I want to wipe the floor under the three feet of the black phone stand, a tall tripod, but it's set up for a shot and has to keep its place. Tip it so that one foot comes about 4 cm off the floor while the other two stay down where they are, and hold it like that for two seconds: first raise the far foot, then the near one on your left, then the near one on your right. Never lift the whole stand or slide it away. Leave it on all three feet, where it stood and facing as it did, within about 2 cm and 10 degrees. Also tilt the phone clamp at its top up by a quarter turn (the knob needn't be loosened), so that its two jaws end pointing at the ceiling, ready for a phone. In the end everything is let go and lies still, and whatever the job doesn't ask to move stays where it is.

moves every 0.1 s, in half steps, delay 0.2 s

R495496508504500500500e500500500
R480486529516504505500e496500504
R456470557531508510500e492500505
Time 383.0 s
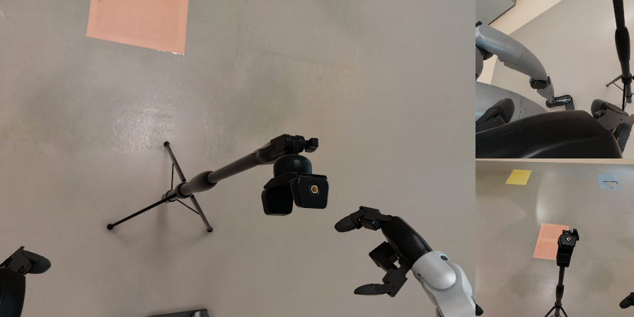C569 R595645240420554474505549587094e606586197 L489652226572568488472544585094e493585187

R430450582547514519500e487502509
R413430594556518526500e485500513
R401412596558522534500e481500515
R396400589555528540500e479500515
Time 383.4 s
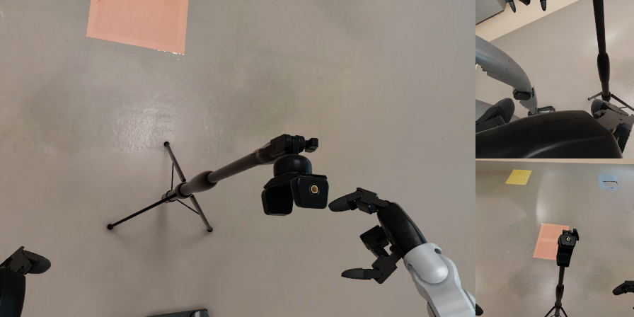C569 R587640249416553489508532594094e605586198 L489652226572568488472544585094e493585187

R397396575549532545500e479500515
R406398558539532547500e479500515
R417410541527530546500e481500513
R432426527515526539500e483500511
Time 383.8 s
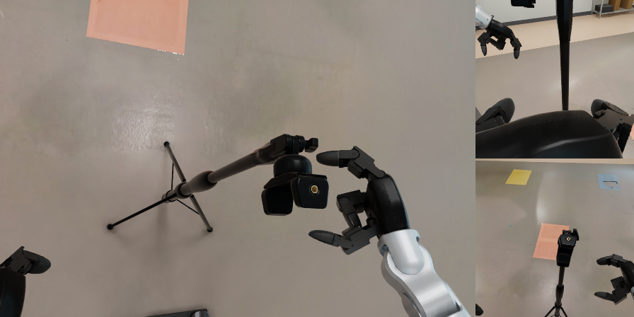C569 R570625263407533518520505598094e602587201 L489652226572568488472544585094e493585187

R449444517508520533500e487498509
R467462508505514522500e492498505
R484478505503508512500e496500504
R492486503504502506500
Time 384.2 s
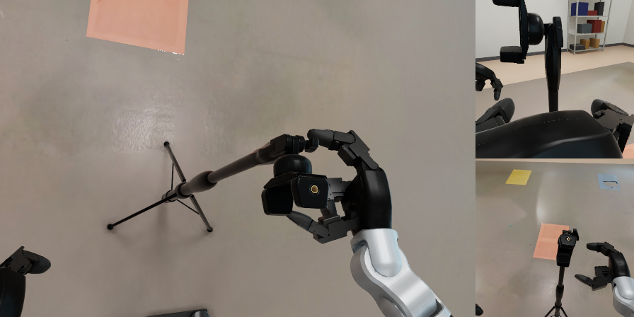C569 R560614268407511534534502594094e599587202 L489652226572568488472544585094e493585187

R494488504
R496490504
R496490504
R496490504
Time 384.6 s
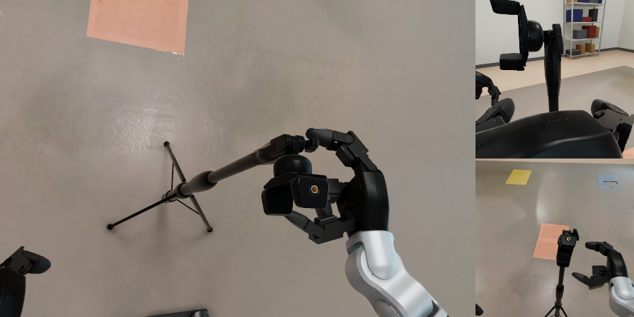C569 R559613268407508536536503593094e599587202 L489652226572568488472544585094e493585187

R496492504
R498494502
hold
hold
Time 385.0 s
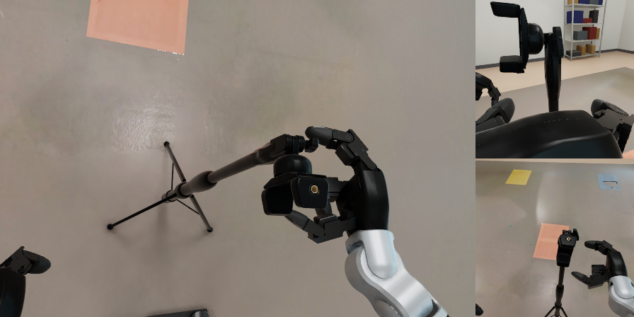C569 R558612268407507536536502593094e599586202 L489652226572568488472544585094e493585187

hold
hold
R494500504500502500484
R483500507500500498484
R467500512498500498472
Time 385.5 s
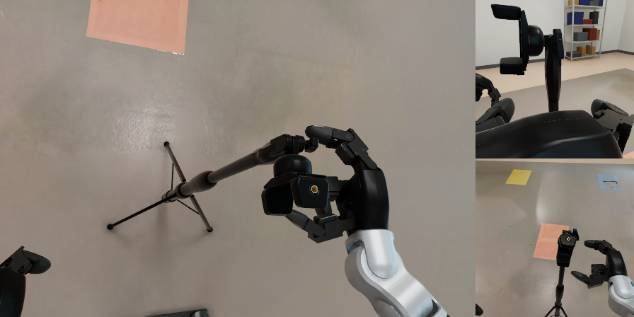C569 R558611268407506536536502593093e598586203 L489652226572568488472544585094e493585187

R457502515498500498478
R449504515498500498469
R449504515498500496478
R461504511500500496470
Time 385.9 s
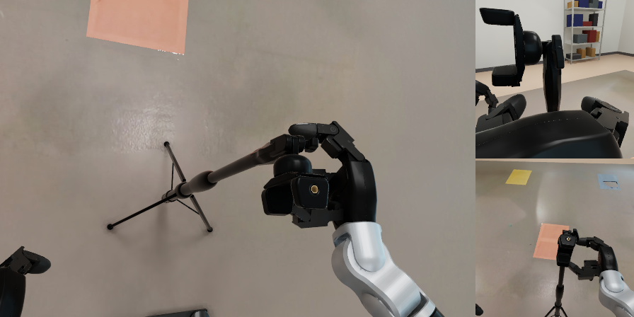C569 R552610271407505536536503593065e594586205 L489652226572568488472544585094e493585187

R471506508500500496479
R484504495502498496487
R493502483502496496495
R495496458506492496500
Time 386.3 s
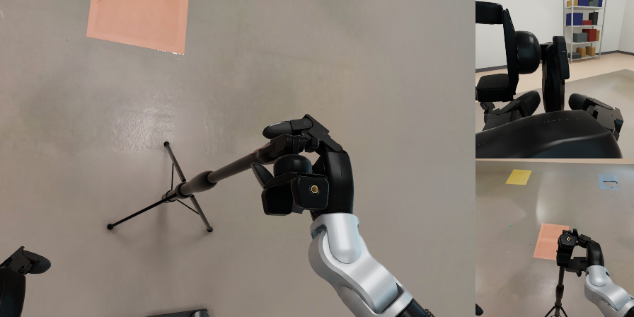C569 R545610273407506536536503593036e587584208 L489652226572568488472544585094e493585187

R488496437508486497500
R486492417512482497500
R480492404514480499500
R481492398514478499500
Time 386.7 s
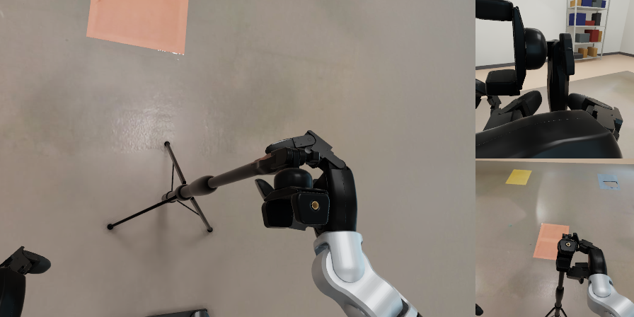C569 R546610266406506534534499594032e592587203 L489652226572568488472544585094e493585187

R481492396514478499500
R482492407514480499500
R484494415514482499500
R486496439510486499500
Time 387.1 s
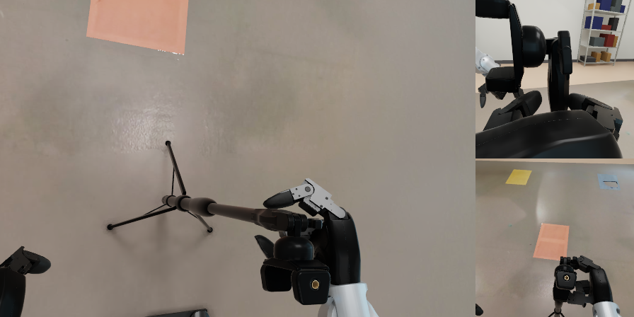C569 R545610250403506525524493597032e600590194 L489652226572568488472544585094e493585187

R489498455508490499500
R492498473504494500500
R495500484
R497502490
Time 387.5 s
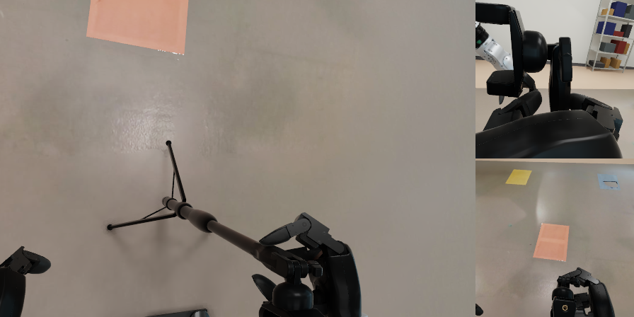C569 R544609241402505518518487598032e603590190 L489652226572568488472544585094e493585187

R497504492
R497504492
R497504492
R497504492
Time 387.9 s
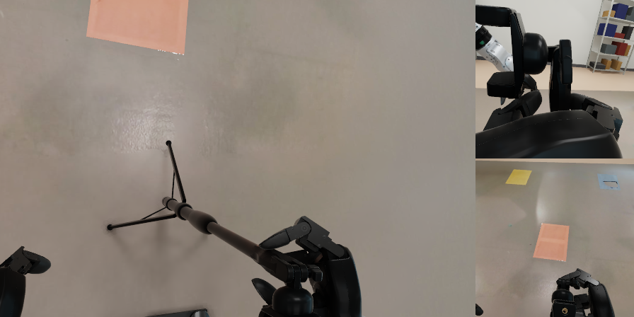C569 R544609240402505518517486598032e604590189 L489652226572568488472544585094e493585187

R498502496
hold
hold
hold
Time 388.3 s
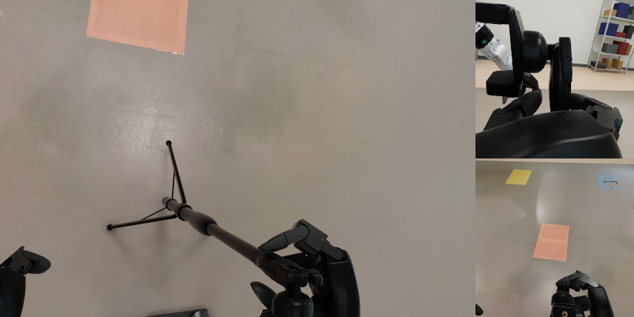C569 R544609239402505517517486598032e604590189 L489652226572568488473544585094e493585187

L502498504502500500500e500500500
L505490516510500499500e498500498
L514476533520502495500e496500494
L521462548529502492500e493498489
L530446560539502487500e491498487
L542432567545502483500e489498487
L554418568550504477500e489498483
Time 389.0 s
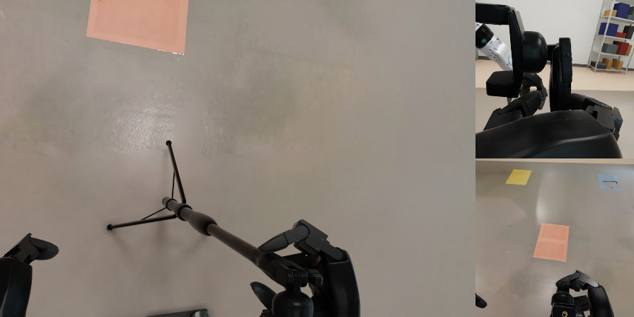C569 R544609239402505517516486598032e604590189 L492648231574567495475535590094e492585186

L566404563552506471500e487496483
L575394553551506463500e487496483
L581388542549506459500e487496481
L584384530543506455500e489496481
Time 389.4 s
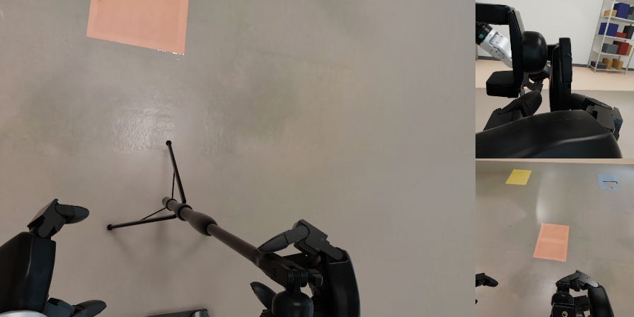C569 R544609239402505517516486598032e604590189 L501635242583555510480512597094e490585183

L581384515539506453500e489494481
L576386503533506452500e487494481
L569394495527506454500e489494483
L559404488521506457500e491494485
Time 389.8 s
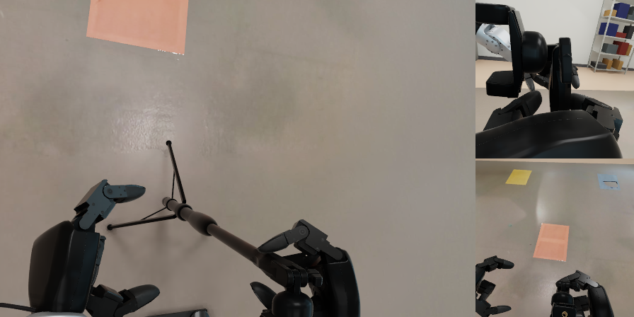C569 R544609239402505517516486598032e604590189 L516618246594529517484493598094e488584180

L545420487515504463500e493496487
L533436488510504471500e495496490
L520456493507502480500e496498494
L508474497505500490500e498498498
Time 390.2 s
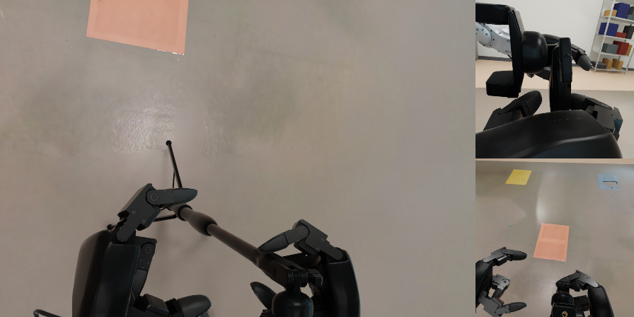C569 R544609239402505517516486598032e604590189 L526604244599505516485487598094e487583177

L500486500
L498492500
L498494502
L498494502
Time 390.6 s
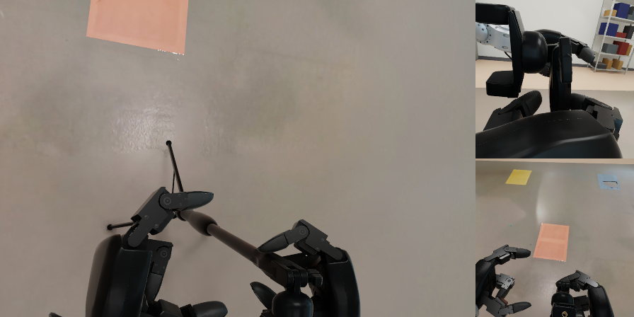C569 R544609239402505517516486598032e604590189 L528600243599498515484487598094e486583177

L498492502
L498494502
L498494502
L498498502
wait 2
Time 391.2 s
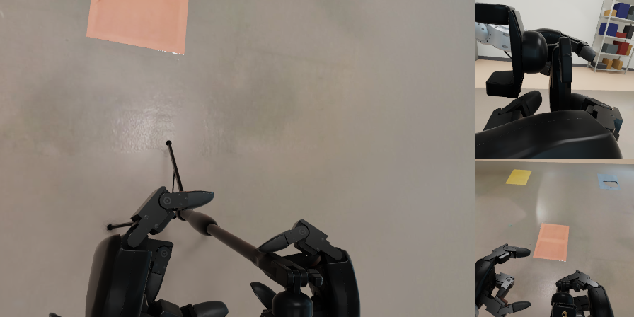C569 R544609239402505517516486598032e603590189 L528599243599498516484486598094e486583176

hold
R499500508
R499500514498502500500 L502498500
R501500538494508502500 L506498500502500500492
R504498558492512501500 L510496501502500500492
R506500583490516501500 L516498501502500500490
R510504593488518501500 L520496501500502500493
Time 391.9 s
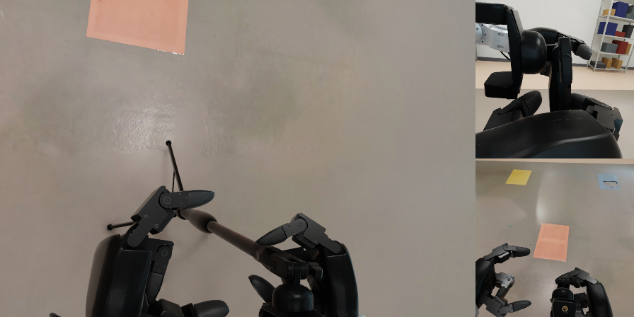C569 R543609242402505519518488598032e602590191 L528599244599497516483485598092e487583176

R511506599486520501500 L524496502500502500491
R513508599484520501500 L526496502502502502493
R514510593486520499500 L530496502502502502491
R514512585486518499500 L530496500502502502493
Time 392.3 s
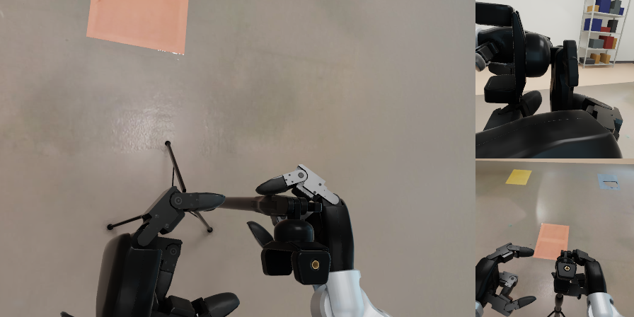C569 R543609258404505527527494596032e595589199 L530598244599497517483485597083e487584177

R514512561490514499500 L532494500500502500491
R515510543492510499500 L532494500500502500493
R510506523496506500500 L534494502500502502493
R507500513 L536496502500502502495
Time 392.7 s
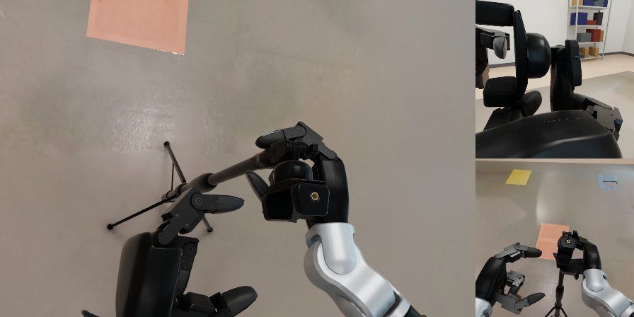C569 R543610270406507534535501594032e588585207 L534597244598497517483484597074e489585178

R504496506 L542496503
R500492506 L548498503
R500492506 L548496503
R500492506 L546496503
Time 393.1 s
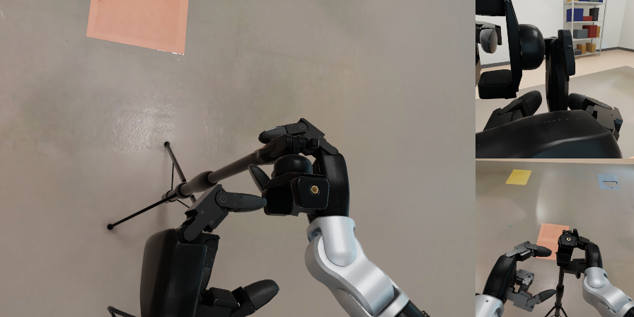C569 R545612272407508536537503593032e586584208 L540596245598497517482484597070e491586180

R498492504 L536488500
R500494504 L530482500
R500496502 L520468503494504502500
L515458509488504501500
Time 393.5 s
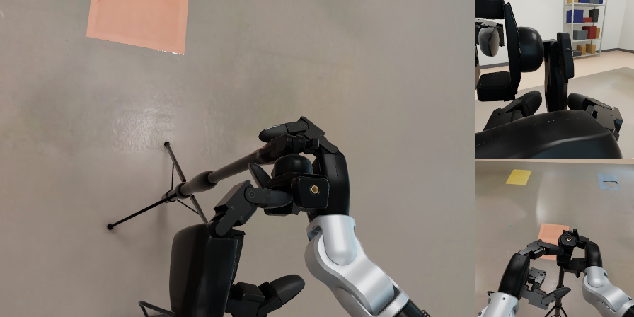C569 R545611272407508536537503593032e586584208 L546595246598497517482485597070e494587183

L509454515482504501504
L507450520480502499500
L508452527480502499500
L508454533480502499500
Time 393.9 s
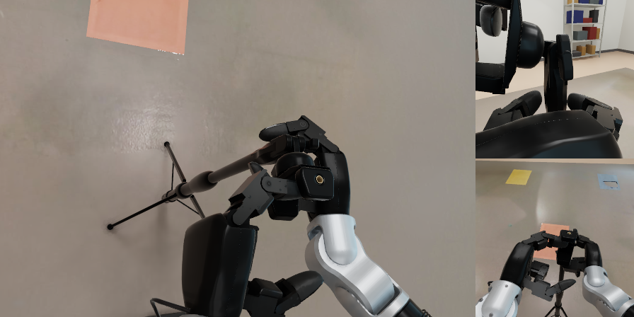C569 R544611272407508536536502593032e586584208 L548589248599500517483491598070e493586187

L507462539478502499506
L507466543478502499506
L505478546478500501507
L503488546478500501507
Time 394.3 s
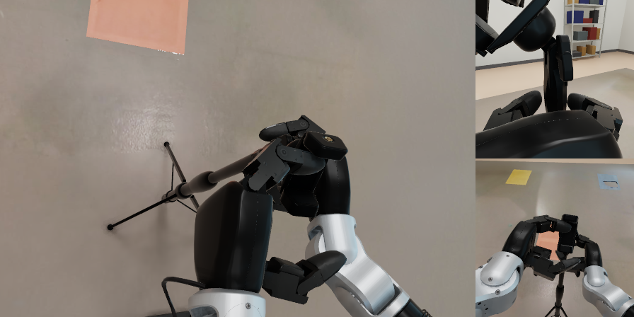C569 R544611272407507536536502593032e586584208 L549582254599502516484503599070e495582195

L503496546478500499508
L503498546480500499507
L504500536482500499507
L502500528486500501507
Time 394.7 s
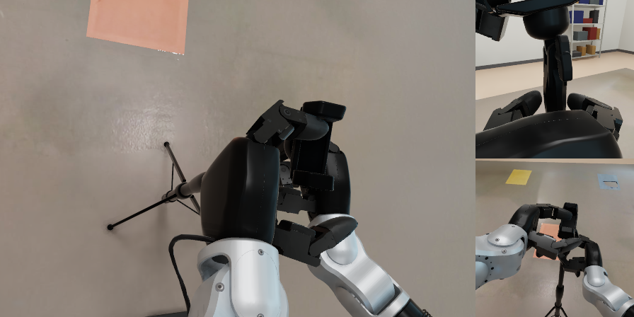C569 R544611272407507536536502593032e586584208 L549579262599504516483515597073e498578204

L503498516492502499506
L503498508496502500505
L504496502500502500505
L504496500
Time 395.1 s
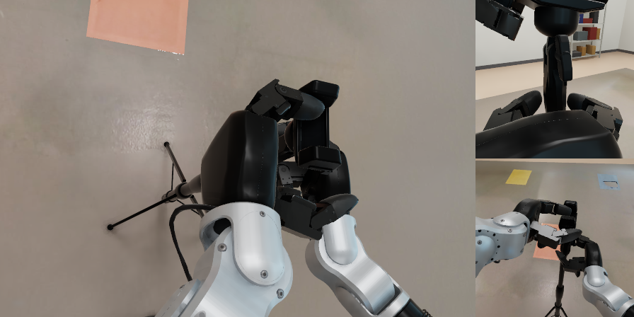C569 R544611272407507536536502593032e586584208 L549579266599505516483522596075e499575208

L504496500
L504496500
L504496500
L504496500
L504498500
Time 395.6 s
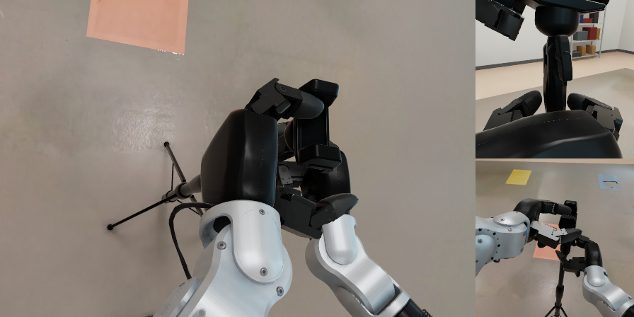C569 R544611272407507536536502593032e586584208 L549579266599505516483522596076e500575208

hold
hold
hold
hold
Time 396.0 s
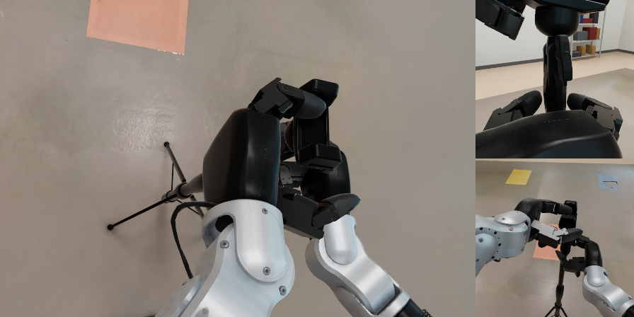C569 R544611272407507536536502593032e586584208 L549579266599505516484522596076e500575208

L501494490
R502500502 L499492480
R506500502 L498488466
R508500503 L495490460
R508500503 L495492462
R506500502 L496496468
